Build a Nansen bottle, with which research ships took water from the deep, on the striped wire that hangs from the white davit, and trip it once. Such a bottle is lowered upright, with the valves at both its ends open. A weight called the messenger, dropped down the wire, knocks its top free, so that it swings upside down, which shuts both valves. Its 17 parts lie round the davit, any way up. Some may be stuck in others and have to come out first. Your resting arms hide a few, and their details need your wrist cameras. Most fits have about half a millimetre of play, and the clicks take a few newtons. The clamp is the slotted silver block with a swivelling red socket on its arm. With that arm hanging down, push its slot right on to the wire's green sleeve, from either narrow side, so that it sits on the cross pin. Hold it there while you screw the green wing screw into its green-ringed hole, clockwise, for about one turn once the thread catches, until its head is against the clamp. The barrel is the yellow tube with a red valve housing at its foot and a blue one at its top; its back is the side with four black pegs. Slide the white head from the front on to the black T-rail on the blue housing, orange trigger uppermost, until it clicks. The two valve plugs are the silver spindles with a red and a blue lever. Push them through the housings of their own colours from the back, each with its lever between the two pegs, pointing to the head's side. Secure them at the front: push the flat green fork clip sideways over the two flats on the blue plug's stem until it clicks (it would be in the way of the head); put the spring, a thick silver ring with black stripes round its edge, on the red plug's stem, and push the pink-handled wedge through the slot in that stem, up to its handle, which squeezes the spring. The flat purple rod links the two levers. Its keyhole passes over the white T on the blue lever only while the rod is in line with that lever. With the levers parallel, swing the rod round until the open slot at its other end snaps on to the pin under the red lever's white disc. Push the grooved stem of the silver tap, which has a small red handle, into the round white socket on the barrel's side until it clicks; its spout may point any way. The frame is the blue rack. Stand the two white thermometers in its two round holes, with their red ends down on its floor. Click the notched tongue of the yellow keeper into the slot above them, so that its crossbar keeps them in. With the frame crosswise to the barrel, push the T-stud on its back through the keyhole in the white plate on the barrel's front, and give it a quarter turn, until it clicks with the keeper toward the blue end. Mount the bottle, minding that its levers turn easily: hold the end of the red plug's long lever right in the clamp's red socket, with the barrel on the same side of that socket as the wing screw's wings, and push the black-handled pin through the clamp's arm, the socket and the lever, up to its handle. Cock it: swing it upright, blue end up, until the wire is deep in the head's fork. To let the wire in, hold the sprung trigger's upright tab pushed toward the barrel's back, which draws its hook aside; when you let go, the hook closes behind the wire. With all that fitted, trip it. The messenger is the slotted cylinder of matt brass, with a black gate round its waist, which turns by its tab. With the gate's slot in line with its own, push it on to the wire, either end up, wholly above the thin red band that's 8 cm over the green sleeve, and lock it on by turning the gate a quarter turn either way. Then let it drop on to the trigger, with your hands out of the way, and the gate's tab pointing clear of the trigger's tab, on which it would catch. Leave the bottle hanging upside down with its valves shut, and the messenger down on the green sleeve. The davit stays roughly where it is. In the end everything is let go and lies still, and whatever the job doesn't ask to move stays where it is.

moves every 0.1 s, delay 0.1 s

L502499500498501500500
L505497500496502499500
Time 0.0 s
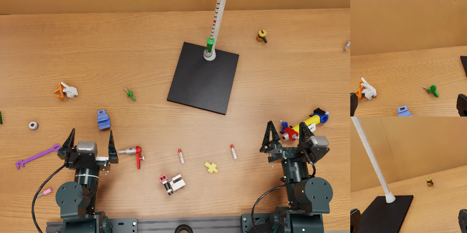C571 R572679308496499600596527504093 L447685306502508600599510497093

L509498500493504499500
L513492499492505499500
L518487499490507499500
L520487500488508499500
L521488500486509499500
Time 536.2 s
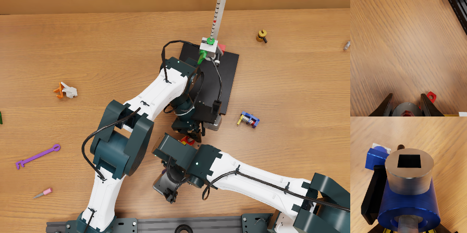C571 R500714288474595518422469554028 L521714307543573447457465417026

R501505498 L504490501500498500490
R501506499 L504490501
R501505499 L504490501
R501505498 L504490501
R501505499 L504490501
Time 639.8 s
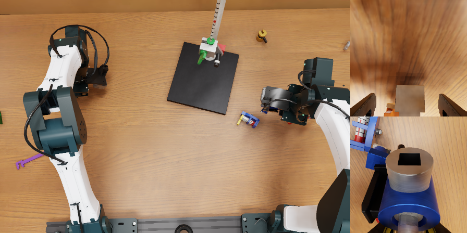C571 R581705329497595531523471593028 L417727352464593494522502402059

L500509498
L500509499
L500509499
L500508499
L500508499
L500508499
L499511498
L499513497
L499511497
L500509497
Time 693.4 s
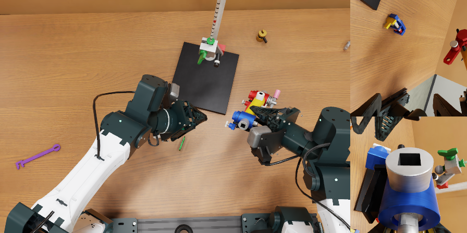C571 R543665310429533562509417555028 L518680310583554515550417523049

R469494476511477510490 L501453483488504475500
R477497479506482508490 L501464484490504482500
R480498479505483507490 L503470483492505486500
R482499480505484506490 L506474484494506488500
R483499480505484506490 L506476485495506489500
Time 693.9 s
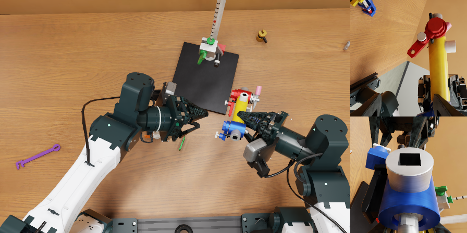C571 R536663305416519551506410543028 L519671307592537510533411532049

R487500484502487505490 L505479486496505491500
R489501485502489504490 L504483489497504494500
R489501485502490503490 L505485491498503495500
R489502484502490503490 L506486493500503495500
R490501486502490503490 L506487493500503496500
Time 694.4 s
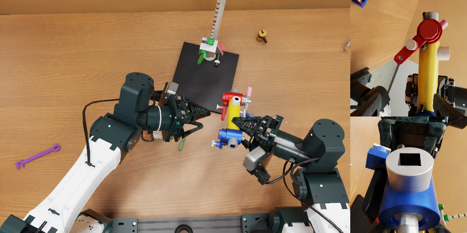C571 R533662301411513543505407537028 L521668307594533509528410534049

R492502487502491503490 L506488492499503496500
R492503488501491502490 L506486492500503496500
R493504490500493502490 L505487492500503496500
R494503492500494502490 L503489493500503497500
R496503493499495501490 L502490493500503497500
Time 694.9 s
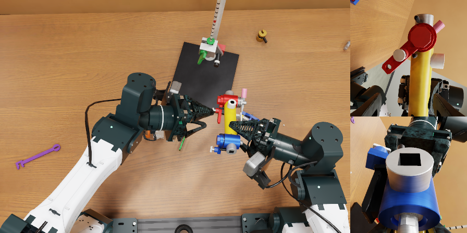C571 R532662299408509538504406533028 L522667307595531508527410534049

R496504494498496501490 L502490493500503498500
R496503494498496501490 L502490493500503498500
R497503495498497501490 L502490493500503498500
R497503495498497501490 L502490493500503498500
R497503495498497501490 L502490493500503498500
R497503495498497501490 L502490493500503498500
R497503495498497501490 L502490493500503498500
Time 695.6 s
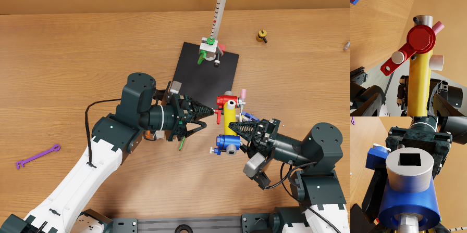C571 R532662298408509537504406534028 L522667306595531508527410534049

R497503496498497501490 L502490494501502497500
R497503496498497501490 L501489495501502497500
R497503496498497500490 L501490497502501498500
R497503496 L500491497502501498500
R497503497 L500491498
